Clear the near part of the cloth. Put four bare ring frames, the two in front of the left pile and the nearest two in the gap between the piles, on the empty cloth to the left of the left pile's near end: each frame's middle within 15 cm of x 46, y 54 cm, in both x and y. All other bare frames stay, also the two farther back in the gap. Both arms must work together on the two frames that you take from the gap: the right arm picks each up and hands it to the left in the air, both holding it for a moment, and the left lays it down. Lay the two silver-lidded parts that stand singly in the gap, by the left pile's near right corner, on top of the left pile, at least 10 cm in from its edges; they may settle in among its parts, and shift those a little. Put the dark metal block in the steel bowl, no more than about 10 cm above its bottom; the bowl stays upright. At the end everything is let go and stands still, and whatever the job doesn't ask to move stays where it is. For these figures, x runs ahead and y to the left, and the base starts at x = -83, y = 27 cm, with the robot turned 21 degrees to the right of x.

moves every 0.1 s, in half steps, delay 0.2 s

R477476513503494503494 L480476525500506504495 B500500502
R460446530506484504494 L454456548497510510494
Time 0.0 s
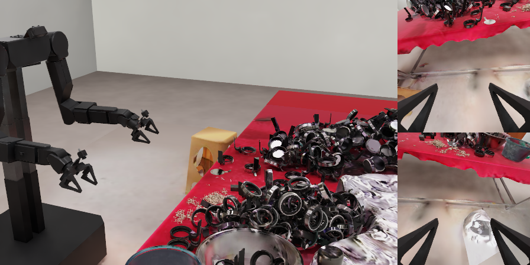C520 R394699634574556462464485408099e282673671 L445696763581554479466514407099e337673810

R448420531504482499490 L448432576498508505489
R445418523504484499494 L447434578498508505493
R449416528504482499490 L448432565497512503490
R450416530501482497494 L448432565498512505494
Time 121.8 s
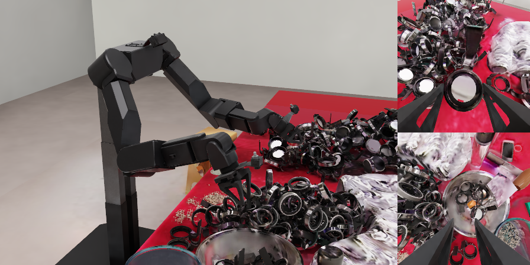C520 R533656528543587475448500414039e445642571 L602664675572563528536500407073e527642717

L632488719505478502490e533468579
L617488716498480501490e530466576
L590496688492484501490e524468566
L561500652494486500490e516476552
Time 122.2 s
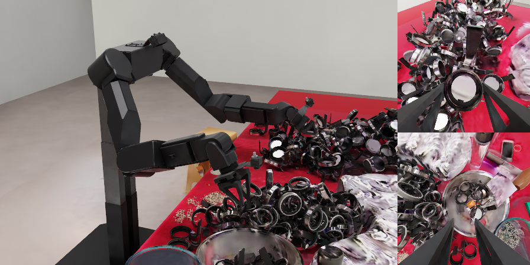C520 R533656528543587475448500415039e445642571 L624664706570562535542504409073e530639728

L533502597492490501490e510482531
L514500542494494502490e505490513
L505496513
L505494502
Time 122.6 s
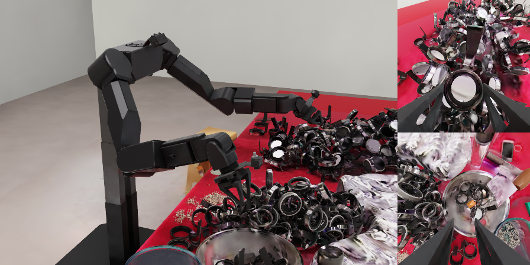C520 R533656528543587475448500414039e445642571 L635664733568563538548501412073e533636738

L504492500
L504492500
L504492500
L504494500
hold
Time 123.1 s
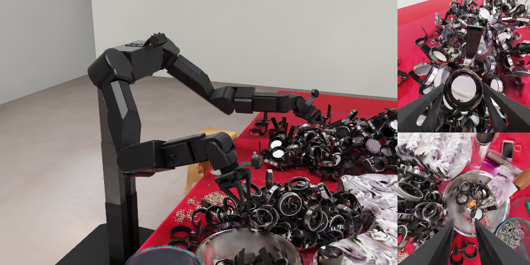C520 R533656528543587475448500414039e445642571 L635663734567564538549501413073e533635739

hold
hold
hold
hold
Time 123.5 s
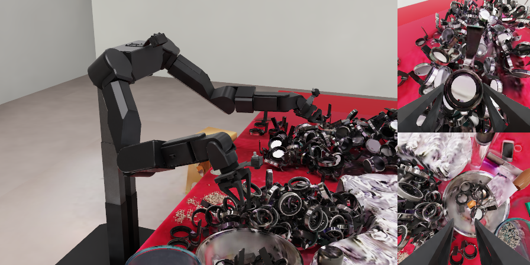C520 R533656528543587475448500414039e445642571 L635663734567564538549500413073e533635738

L500508500
L500512500
L500518500
L499520498
L497522499
L497520499
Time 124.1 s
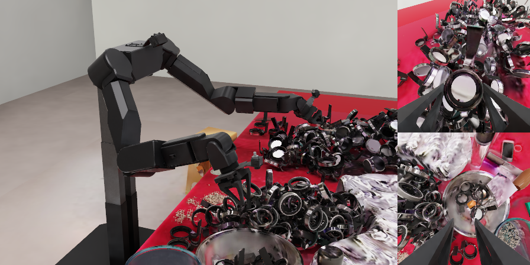C520 R533656528543587475448500414039e445642571 L636664734568563539549501413073e533635738

L497522499
L497524499
L496524500
L496522500
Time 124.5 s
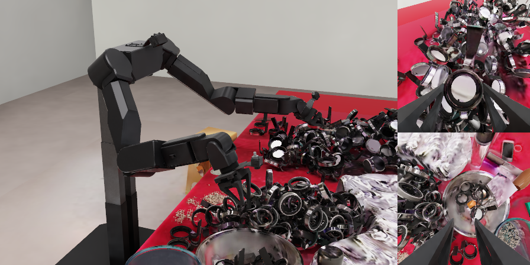C520 R533656528543587475448500414039e445642571 L636667734568563539549501413073e533635737

L497524499
L496526500
L496526500
L497522499
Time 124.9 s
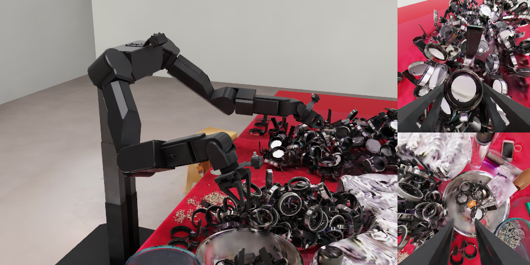C520 R533656528543587475448500414039e445642571 L636670734568563539549501413073e533635736

L496524500
L495524498
L500500500500500500490
L500500500
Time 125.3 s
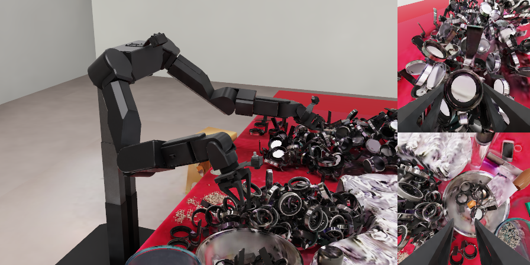C520 R533656528543587475448500414039e445642571 L636672734568562539549501413073e533635736

hold
hold
L501502502500500500523
L501500502499500498523
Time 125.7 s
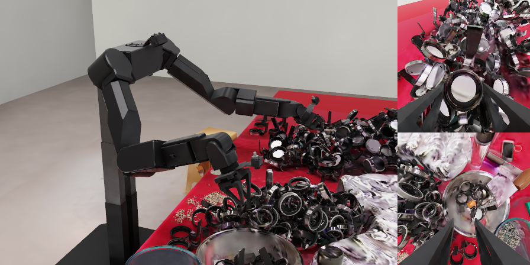C520 R533656528543587475448500414039e445642571 L636672734568562538549500413073e533635736

L499502503500500500520
hold
L499504503
hold
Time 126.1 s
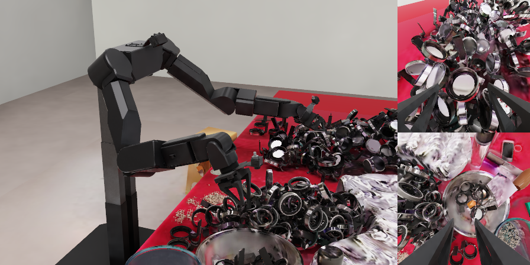C520 R533656528543587475448500414039e445642571 L637672734568562539549500413093e533635736

hold
L490476495
L479448489
L481412484503502492500
L481400490503502492500
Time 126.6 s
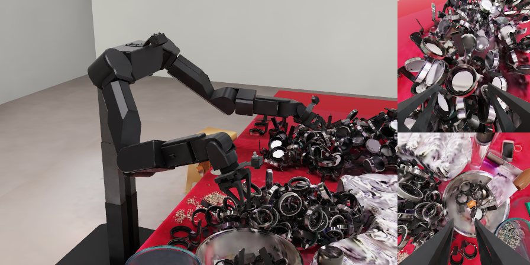C520 R533656528543587475448500414039e445642571 L635670732566565537549500413093e533635736

L483390494503500492500
L482386492503500490500
L492426495501502491500
L503462501502502493500
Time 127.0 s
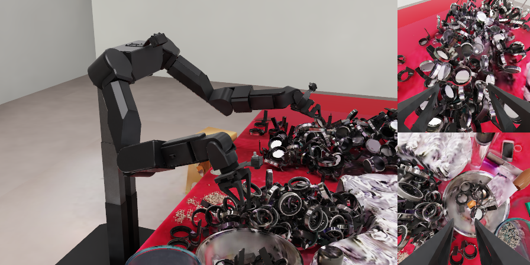C520 R533656528543587475448500414039e445642571 L629653729566565538549501413093e532636740

L502490506
L501492508
L501492508
L504492509
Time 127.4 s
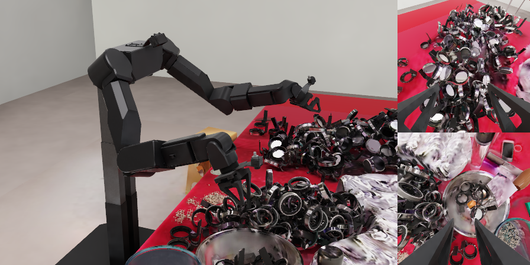C520 R533656528543587475448500414039e445642571 L628647727568563536548499412093e532635741

L503494507
L501496504
hold
hold
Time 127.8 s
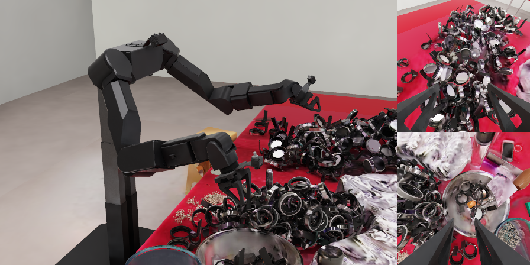C520 R533656528543587475448500414039e445642571 L628647728568563537548499412093e533635742

hold
hold
hold
hold
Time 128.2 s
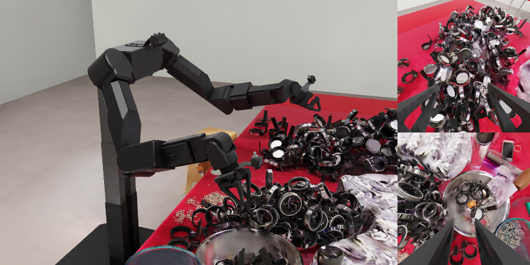C520 R533656528543587475448500414039e445642571 L628646728568563537548500412093e533635742

hold
hold
hold
hold
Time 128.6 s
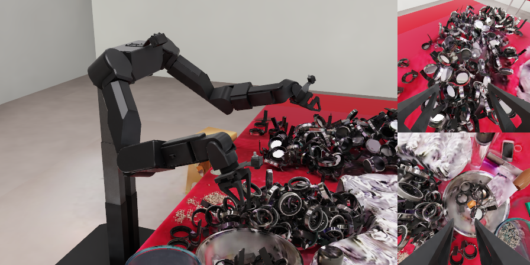C520 R533656528543587475448500414039e445642571 L628646728568563537548500412093e533635742

hold
hold
hold
hold
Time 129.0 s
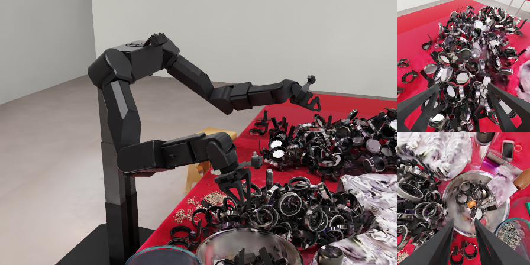C520 R533656528543587475448500414039e445642571 L628646728568563537548500412093e533635742

done
